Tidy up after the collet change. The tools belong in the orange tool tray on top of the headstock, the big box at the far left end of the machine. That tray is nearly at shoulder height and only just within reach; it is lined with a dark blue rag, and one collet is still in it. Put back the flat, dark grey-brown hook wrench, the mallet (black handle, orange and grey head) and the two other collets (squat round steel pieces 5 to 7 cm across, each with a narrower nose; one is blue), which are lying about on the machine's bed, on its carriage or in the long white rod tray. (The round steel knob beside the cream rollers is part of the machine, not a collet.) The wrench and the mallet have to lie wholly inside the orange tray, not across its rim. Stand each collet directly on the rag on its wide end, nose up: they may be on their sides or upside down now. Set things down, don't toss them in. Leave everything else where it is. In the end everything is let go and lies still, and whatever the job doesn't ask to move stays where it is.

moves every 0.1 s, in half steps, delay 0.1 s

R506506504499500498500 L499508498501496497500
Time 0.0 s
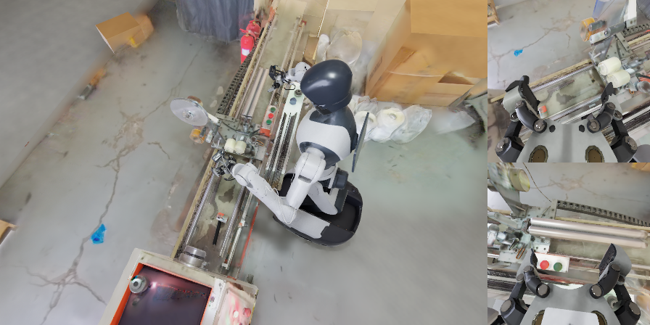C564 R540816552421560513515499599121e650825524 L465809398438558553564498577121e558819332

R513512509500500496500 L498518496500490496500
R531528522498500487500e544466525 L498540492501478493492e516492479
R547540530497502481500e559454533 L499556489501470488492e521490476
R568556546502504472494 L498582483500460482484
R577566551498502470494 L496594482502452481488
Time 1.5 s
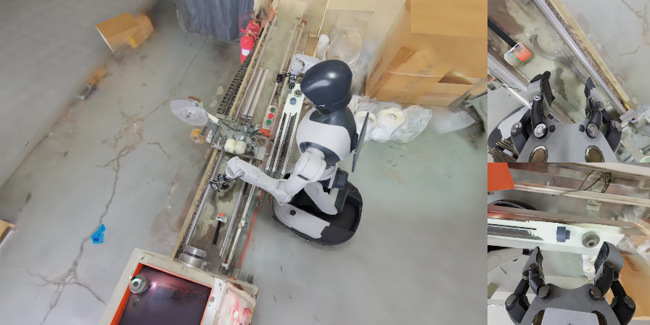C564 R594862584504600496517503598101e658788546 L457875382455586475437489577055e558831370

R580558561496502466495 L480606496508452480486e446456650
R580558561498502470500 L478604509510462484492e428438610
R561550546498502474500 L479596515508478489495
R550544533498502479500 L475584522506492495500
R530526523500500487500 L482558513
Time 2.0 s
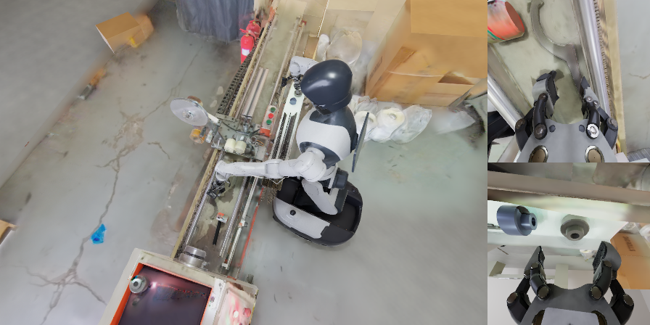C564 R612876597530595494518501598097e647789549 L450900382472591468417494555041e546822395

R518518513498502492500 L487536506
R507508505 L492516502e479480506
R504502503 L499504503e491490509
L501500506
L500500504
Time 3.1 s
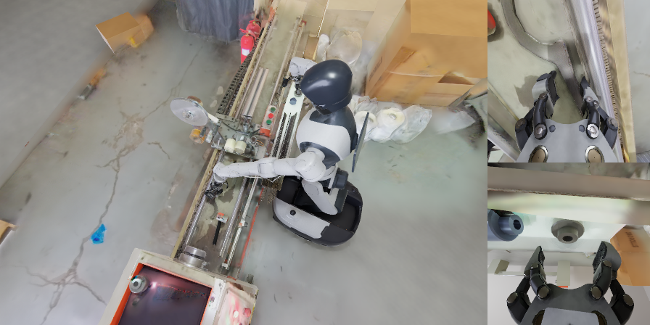C564 R614879598529595492526500597097e644791549 L447908383471590469421495560041e536815394

R497536495503514505500 L499522498
R502556499 L500514500
R500552496e475512499 L506508499499500498500
R502536495e483502502 L512504496499498494500
R502512504500500500474 L519502493498494492495
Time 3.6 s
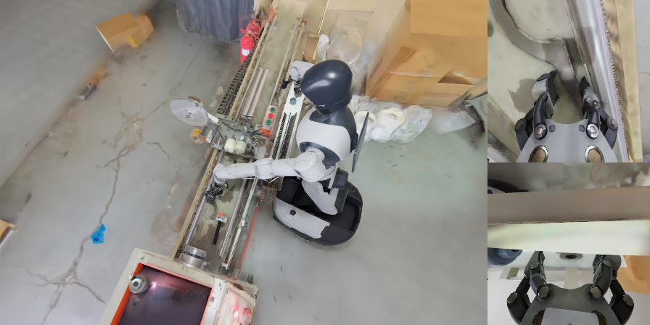C564 R613888597527596491532500595097e643793549 L447911382473591468420497560041e533813392

R500502500500502500474 L524504495498492492495
R497500499501502502460 L530504494498490496493
R498500501501500502460 L537506493499490498495
R500500500500500500460 L535506489499492498495
R500502500500500500460 L535508489499492498500e528512529
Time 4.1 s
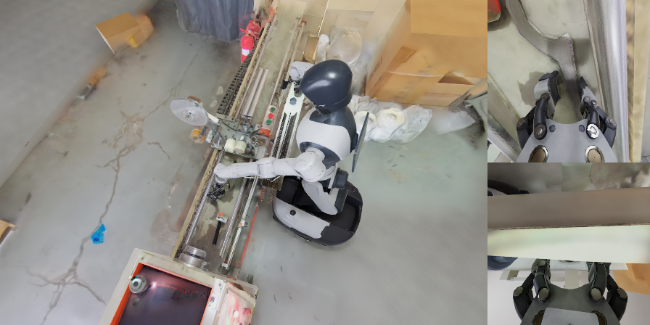C564 R613889597526596491532500595071e642793549 L453911381477591466415499553033e537815395

R500500500500500500460 L526508494499494498495e515500526
L518508504504494498500
L512508505501498497470
Re496488504 L509508504501500497471
Re496488504 L508508503501500497484
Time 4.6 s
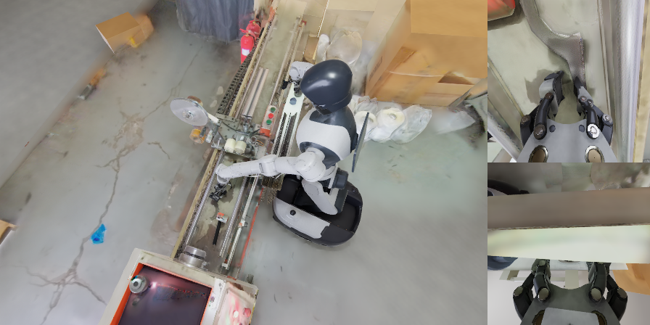C564 R613889597526596491532500595071e642792549 L456911380479591465414500551000e540816398

L505504497
hold
hold
hold
hold
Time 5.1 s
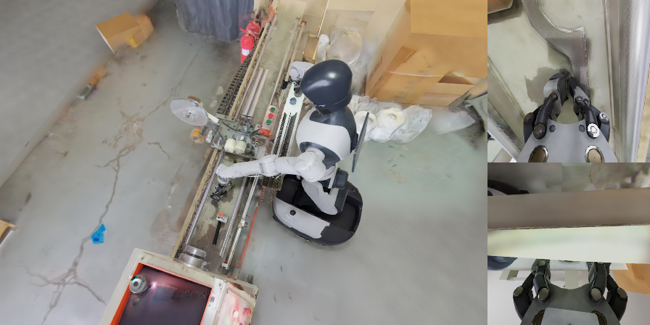C564 R613889597526596491532500595071e641791549 L457912380480591465414500551000e540817398

hold
hold
L500488500500500500514
L499476498502502499506
L479482499505510497527
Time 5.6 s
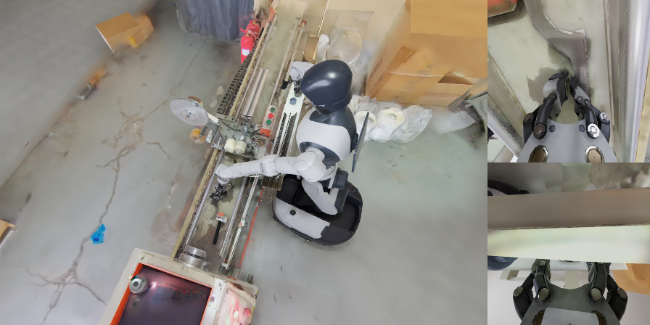C564 R613889597526596491532500595071e641791549 L457910380480592466414501551007e539816397

L461494497509518496523
L461502493509516496529
L469508496507512496517
L486514503504506498509
L495512503
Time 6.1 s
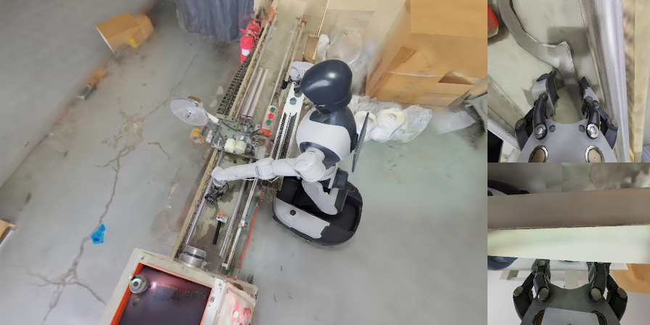C564 R613889597526596491532500595071e641791549 L450911378480594473420500561042e533813391

L498512505
L497508504
L500500500
L500500500
hold
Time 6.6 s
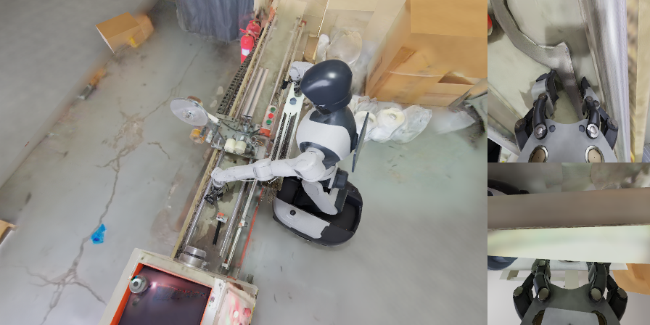C564 R613889597526596491532500595071e641791549 L450912379480594473420500560043e530812389

hold
hold
hold
L501500502
L504500500
L511500499499498498500
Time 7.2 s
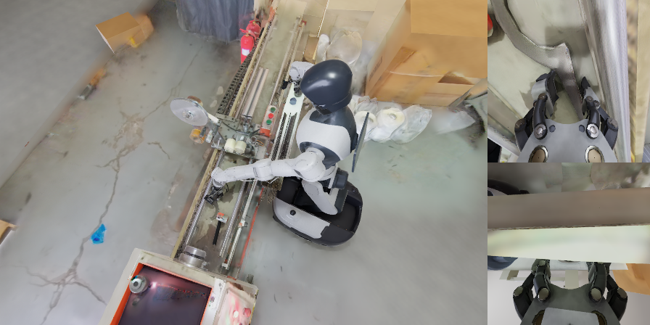C564 R613889597526596491532500595071e641791549 L450912378480594474420500560043e531812390

L514500497499496498500
L516500496500492500500
L520500495498490501500
L524502495499488498500
L529504495499486498500
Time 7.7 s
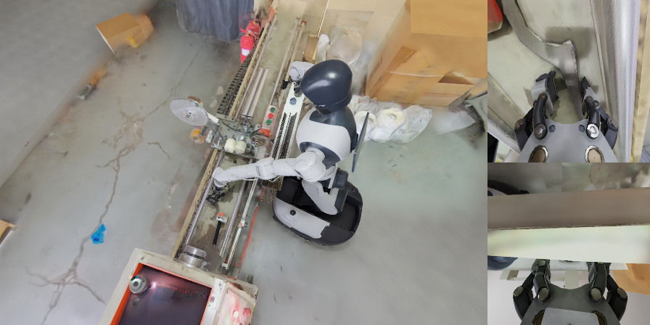C564 R613889597526596491532500595071e641791549 L453912378482594472417500555043e535815393

L528504493500484500500
L528504493502484499500e513500527
L519504493501490497500e505496520
L509502500
hold
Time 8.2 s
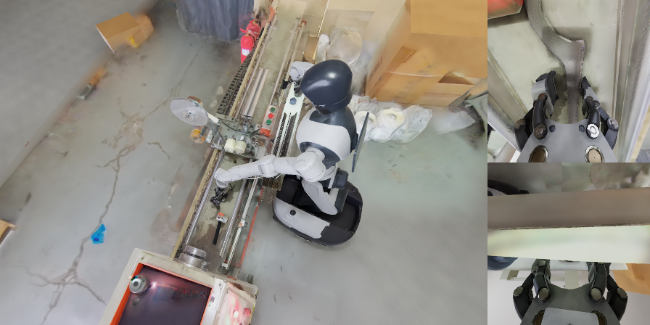C564 R613889597526596491532500595071e641791549 L458912376485594470412501547043e538815396

hold
hold
L494500501504498498491
L488500504507496496491
L485498501504498500487
L487498502502500499491
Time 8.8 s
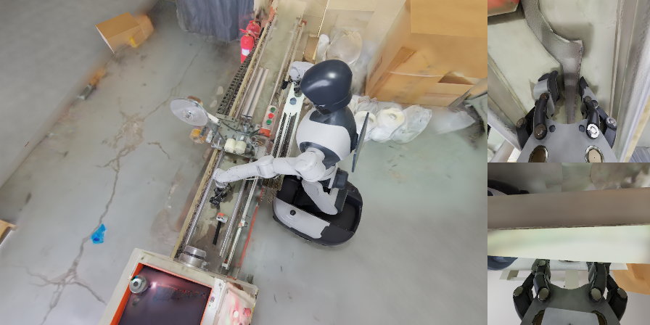C564 R613889597526596491532500595071e641791549 L456912376487595473411501545033e535814394

L494500501500500500468
L496498500500500500472
L499500498500500500475
L499500498500500500475
L499500498500500500475
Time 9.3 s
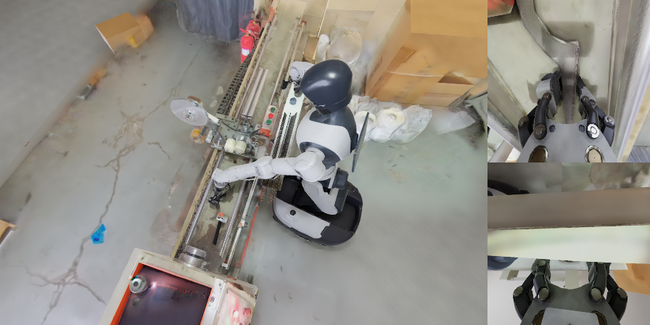C564 R613889597526596491532500595071e642791549 L456912377487595473411501546026e534813394

hold
R500486500 L502490504500502500490
R500472500 L503480510500506500490
R500438504 L510458511498524501490
R499412507 L516438505499538503490
R494396501502494504490 L532422479498550501490
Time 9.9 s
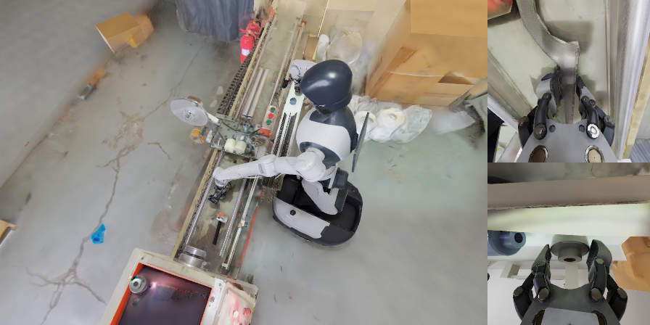C564 R614879596527596490532501595071e647786550 L458905380484596478420500559026e542818397

R492394493504488503490 L544414462501558497490e581546506
R484396463505464506490 L544434458501560497490
R476400438507444510490 L538458470501560497490
R476400425509434509490 L538484483501562497490
R477400427510432506490 L533496486501562497490
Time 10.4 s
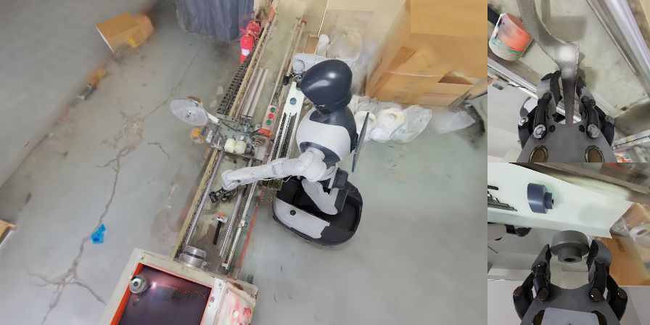C564 R609855583523597502496499600071e660773548 L468892374478597493466499594026e558827396

R473404424510434506490 L531500487503562496490
R470410419509434504490 L529500487503562496490
R469422411506434504490 L529500487501560497490e519520448
R463430409506434504490 L529502487501562497490e517516449
R458442403506434499490 L531504487500562496490
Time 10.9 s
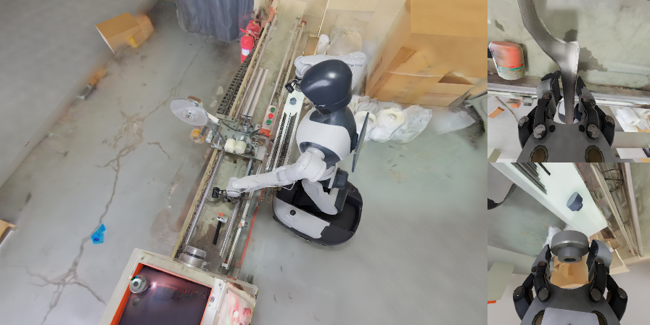C564 R601835561512598517441493580071e668760544 L477893372482598509525496597026e562831389

R452448399506436499490e473448505 L531504487502560495490
R450464395504438496490 L517524503499532485490
R450474395505438493490 L504546512493510477490
R448486392504438491490e410434516 L499540507495506485490
R445490386504438491490e384388496 L494518501
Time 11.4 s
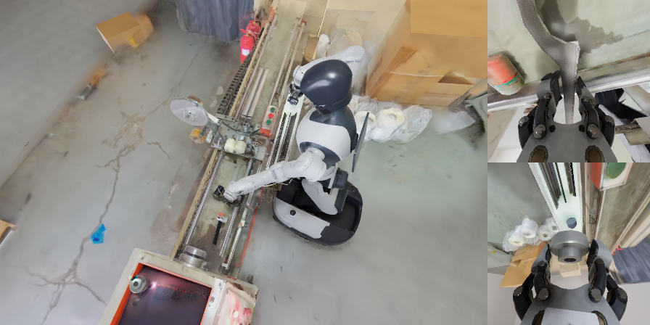C564 R587826534502597524408493538071e656748545 L482901371498600508551494586026e557829392

R446496388505438488490 L494504501498500501517e504508480
R445498395506438490490 L498500501498500501517e508508480
R442508397505440493490 L501500497498502501514
R439516396506440495490e354448450 L503500496
R439530396504442496490e354470446 L502482499
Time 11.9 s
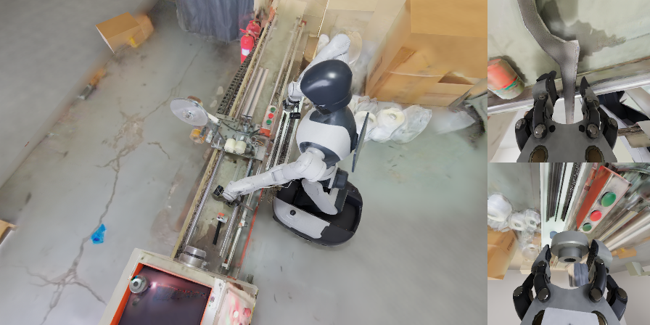C564 R573827506496597525401499486071e624730539 L481901371497600508550495586042e558830390

R438538399504444496490 L502466499
R439552401503448496490 L512466496516498523500
R440558403502448499490 L527474491531494545500
R444568405502450499490 L557490458527496549500
R444572407500452500490 L559496461526496552500e669532404
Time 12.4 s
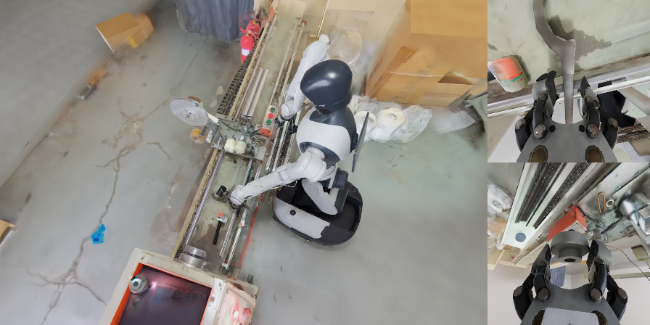C564 R557840482485596523418501443071e593733526 L484893369470592525550493586042e572832387

R446578411499452498490 L559498461524496548500
R449580412500454500490 L561502465525498546500
R449580412500456500490e429558426 L551500472522498538500e609480427
R449578412498456501490e439548419 L549506473517498529500e586476430
R444580425501460502490 L535508485511500517500
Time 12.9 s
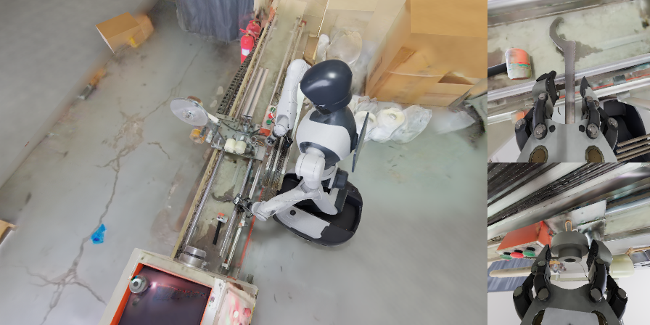C564 R543860460477596514448500415071e573749511 L493890362434563541550495587042e602833369

R447584435503464501490 L524510490506500508500
R456584462500478500490e469544433 L508502498504500504500e522486460
R460582487500492500490e477530436 L506504499e519486453
R465558506 L509504504
R475536504 L504504504
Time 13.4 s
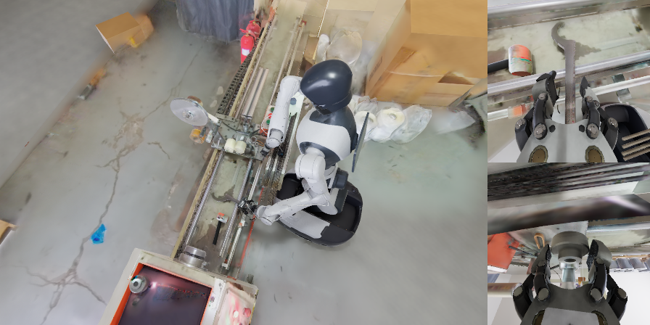C564 R532880453475596511463501407071e565759497 L496891361432560543550494586042e609830360

R488516499 Le506492477
R492504497e498494487 Le506492477
R494498496e498490487 L505502502
R493494499
R493494499
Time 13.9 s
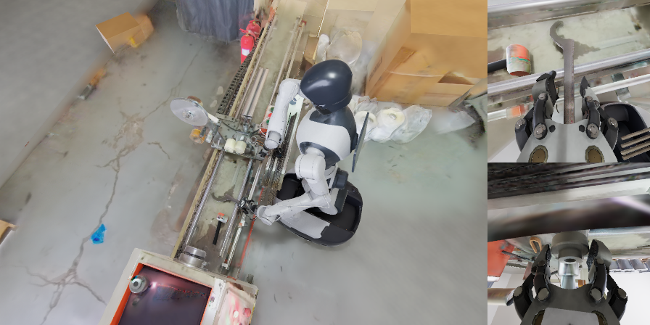C564 R532883453475596511463501407071e564761494 L496891361432559543550494586042e610829358

R493496499
R495496498
R496496497
R497498499
hold
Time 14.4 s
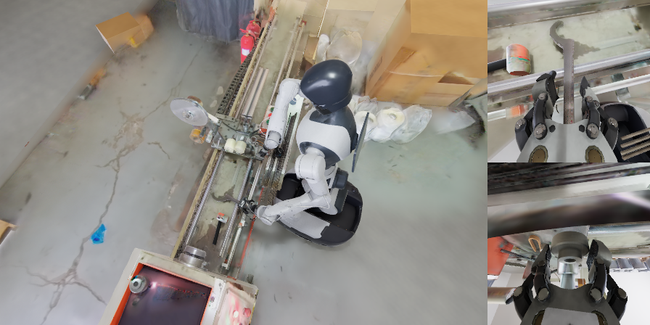C564 R531882453475596511463501407071e564761494 L496891361432559543550494586042e610829357

hold
R496514493 L501516502
R491526487 L503530501498498501500
R496530487 L504538503e501492470
R501526493 L500532504e497490463
R504520498e496508484 L506522504501502497488
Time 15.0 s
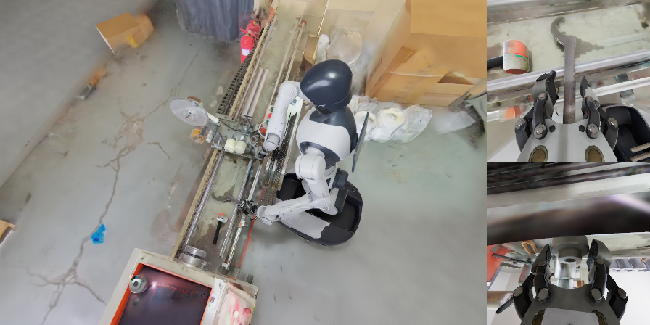C564 R529886451474596511463500407071e563764492 L496897361431559542549495587042e610828354

R502516499e497504486 L505510502501500497488
R501510502500500500518 L502502499500500500463
R501506502500500500518 L500502500500500500469e504490476
R502506504500500500515 L500502500500500500477e502490477
R505506502 L503502501500500500477
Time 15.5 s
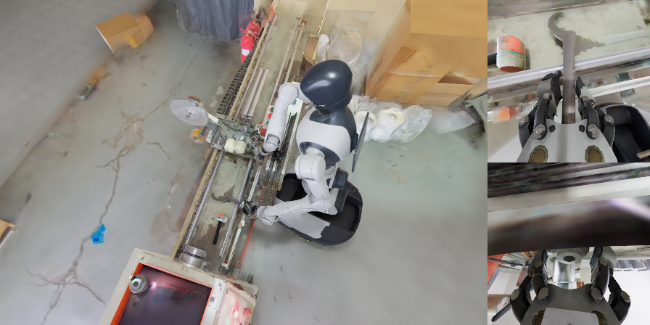C564 R529888450474596510463500407087e563765490 L496898361432560542549495587024e610827351

R505506502 L503502501500500500477
R505504502
R504502503
hold
hold
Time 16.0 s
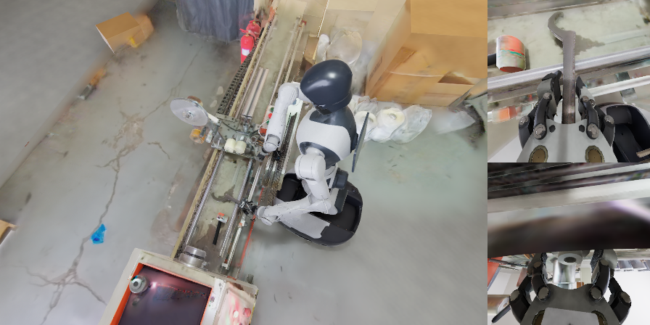C564 R529888451474596510463500407087e563765490 L497898362431559542549495587024e610827350

hold
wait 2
R502490499 L500486500
R504480498 L500472500
R505454497 L497436499
R506434499 L492402497e529478481
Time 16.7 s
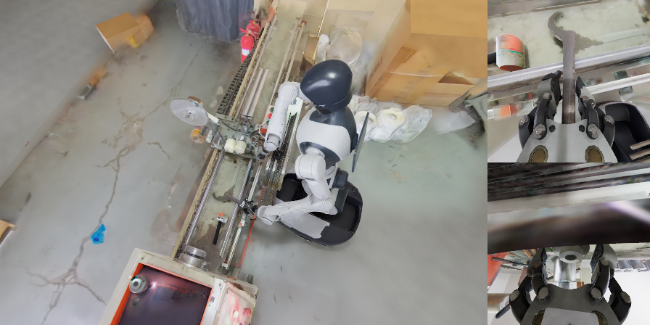C564 R531884450475596510463500407087e564761492 L498894361434562542549494587024e612825349

R526416516 L483380479500492513490e534472474
R546408533 L480378461496488518490
R564412551 L480378447494486519490
R570418559 L478376442493484521490
R574424568500500500494 L478374437493482521490
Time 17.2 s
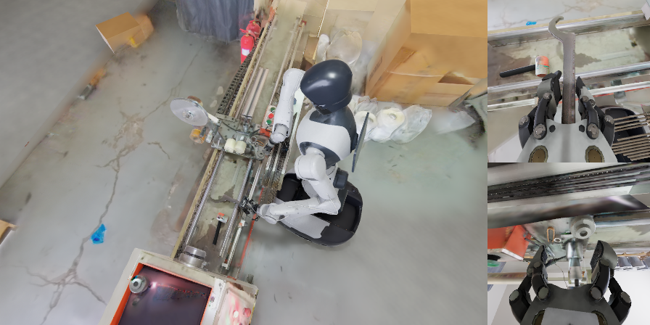C564 R544864459475596510463500407087e572743503 L495866352423555532540502592024e620820346

R573428571500500500494e569414557 L478376439493482521490
R569438584499500498494e581422562 L478374439494482523490
R565448595500498496500 L478376439494484523490
R560464606499500494500 L478378433493482521490
R557474610499500494500 L475380428493480521490
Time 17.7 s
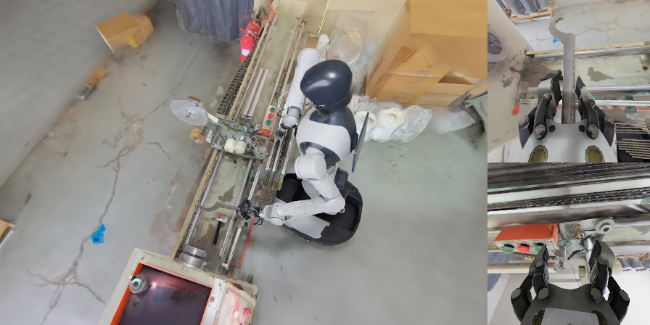C564 R563851480478597508467501406080e592726519 L491839335411543516523512597024e622818346

R552486617498500492500 L471382425492478524490
R548492617496498491500 L469386424492478524490
R545494621496500493495 L469390420492476524490
R546496622498502492495 L467392416492476524490
R544496623500500491495 L465398412492474524490
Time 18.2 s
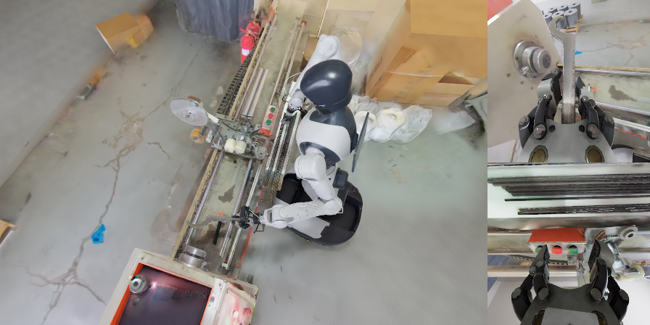C564 R576850508487599503472499404076e615719529 L484814314404527493499520598024e615820342

R541496627500500491500 L464402406492472524490
R543496626500500491500 L465408403494472523490
R543496626500500491500 L464410402494472523490e438504462
R545502625500498491500 L463414400496468518490e433496455
R543508626500498491500 L461416401497468517490
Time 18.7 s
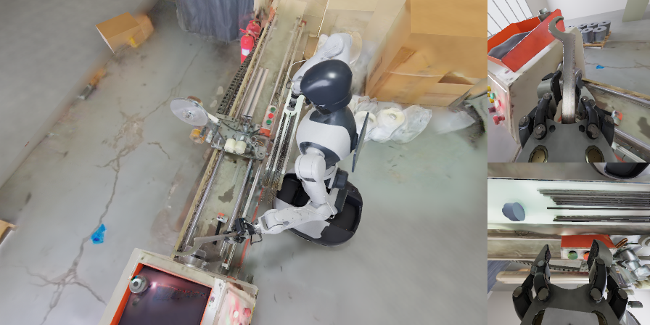C564 R588850538496600500476499403074e625717530 L475795287407511465469523592024e600821334

R540528621501500493500e507534537 L459420400502468513490
R538544615e505550549 L460426397506466508490
R534564599499502498500 L458428394512464501490
R531574592 L454436395518462496490
R526568574 L452440395524460490490
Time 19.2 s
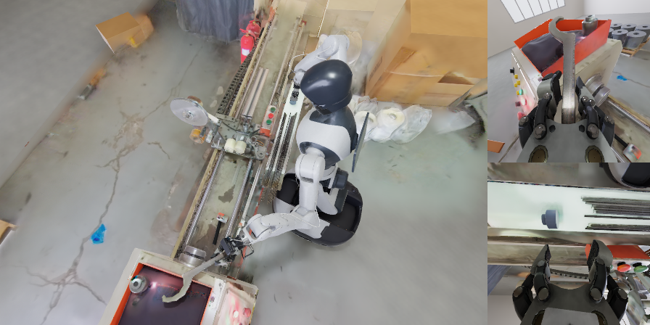C564 R597861565500600500477500403074e625727539 L465782259424517437439515578024e577812321

R519558560 L452444395529460486490
R508538538 L452448395527462487490
R505524524 L450450395523466488490
R499510512 L452466414513482494490
R496504506 L461472426502492499490
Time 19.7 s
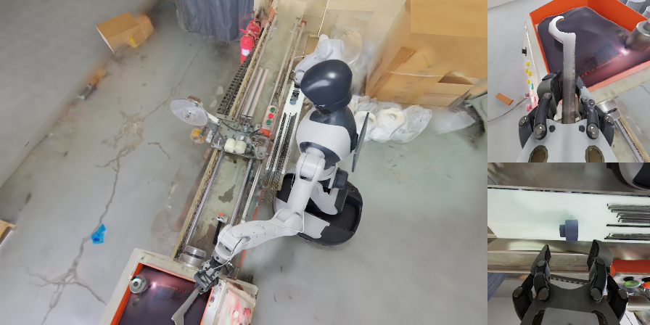C564 R600870574500600500476500403074e624737545 L453775233448541425420508559024e553785310

R495500503 L471484452
R496498502 L486482467
R496498502 L489480487
R497498504 L497480495
R496500502 L496482500
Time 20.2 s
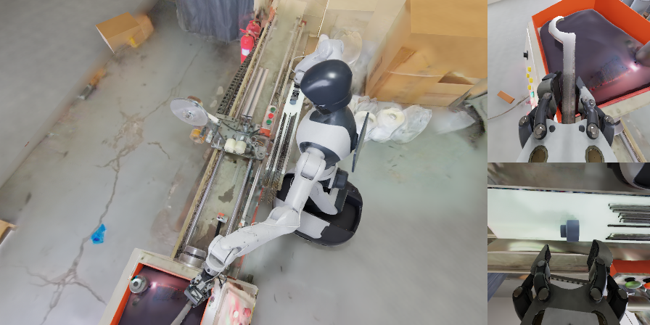C564 R600870574500600500477500403074e624737545 L449776226450543425419508558024e547772310

L496482502
L496480502
L496482502
L498488501
L498490501
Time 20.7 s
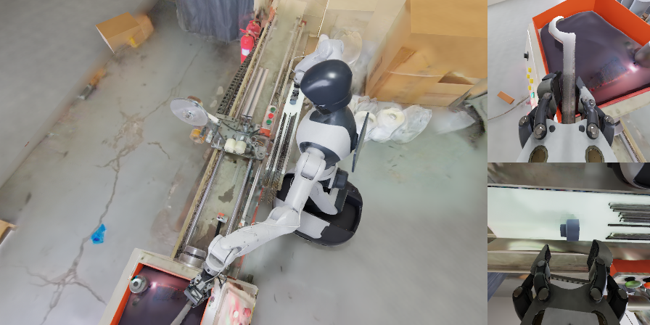C564 R600870574500600500477500403074e624737545 L449774226450542424419508558024e547772310

L498494501
hold
hold
hold
hold
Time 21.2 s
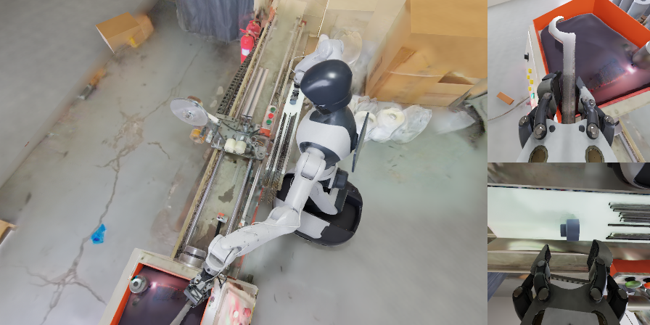C564 R600870574500600500477500403074e624738546 L449773226449541424419507558024e547771310

R501512502 L493506495500504500490
R501522502 L488512490499506498490
R504546500499500498494 L480526483498508496490
R502536499499498498494 L486524480498506496490
R505546497 L501524470
R500532500 L490518476498504496490
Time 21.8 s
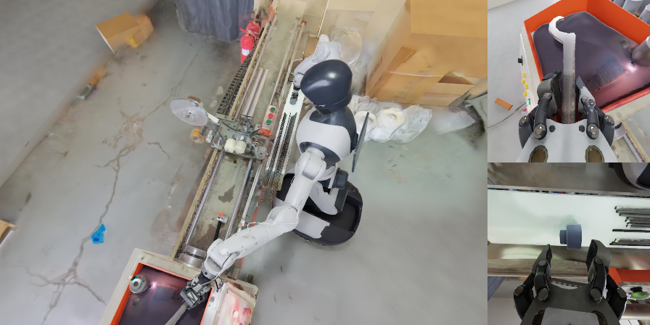C564 R599879575500600501477500403068e623744548 L445778222445541427423510563024e545768311

R505528497 L482534487499506498490
R502528499 L477550494503506501490
R502520499500500500481 L487548497
R504508498500500500481 L497532499
R500500500500500500482 L498514501501498502515
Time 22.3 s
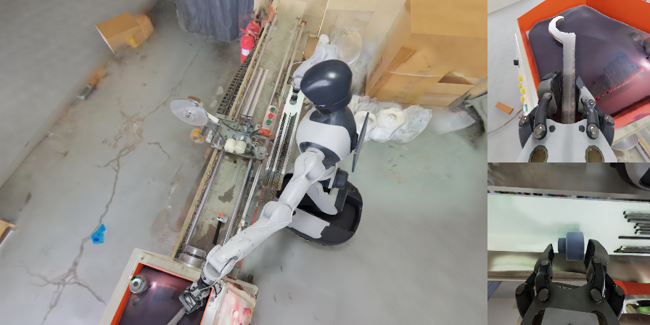C564 R600884575500600500477500403051e621748549 L442785220443540428425511566024e539769315

R502500499500500500491 L499510503502498499515
R502500499500500500460 L497506504502500499512
R502500499500500500460 L498514505
R502500499500500500460 L498518505
R502500499499500498460 L500518504
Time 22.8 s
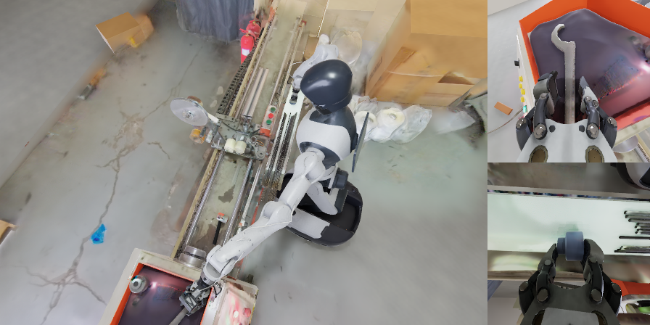C564 R600884575500600500477500403046e621748549 L442785219443539428425511565037e539769315

L501512502
L501506502
hold
hold
hold
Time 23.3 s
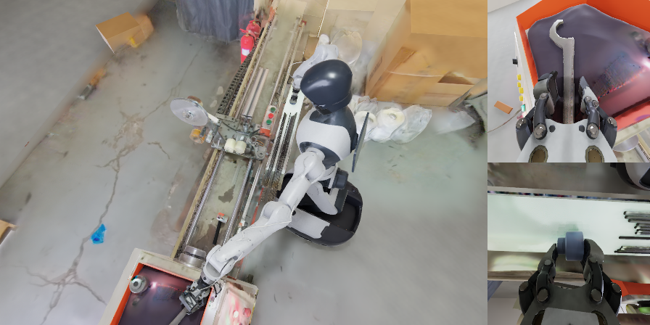C564 R600884575500600500477500403046e621749549 L442786220444541428425511565037e539769315

hold
L500486500
L501472502
L518476496501498502500
L522478504
L513470522496502496500
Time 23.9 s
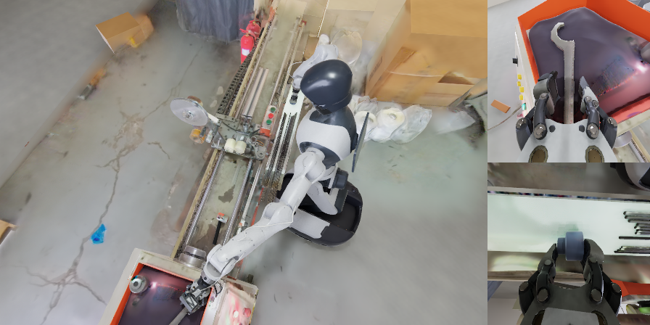C564 R600884575500600500477500403046e621749549 L444782220444541428423507564037e542770313

L502468544495506494500
L516464532e522544491
L542470557e536592495
L556474590502504504500
L542492611502516504500
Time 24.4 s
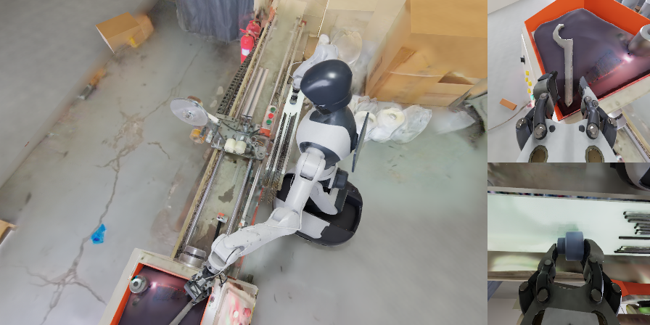C564 R600884575500600500477500403046e621749549 L451775235443542429426512566037e551781310

L523510618502522504500
L514526621501524502506
L510528623500524500506
L510530623501524497506
L508530623502526499500
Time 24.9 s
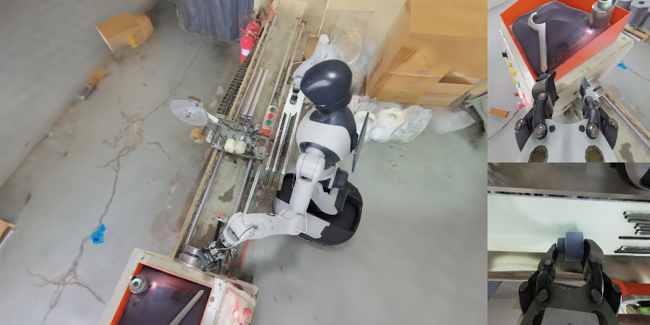C564 R600884575500600500477500403046e621749549 L456780266430543443441510580043e562800313

L508532623502526499500
L510534623501524497500
L510538623501524497505e541522506
L510542623501526497505e543518505
L514548621500526496506
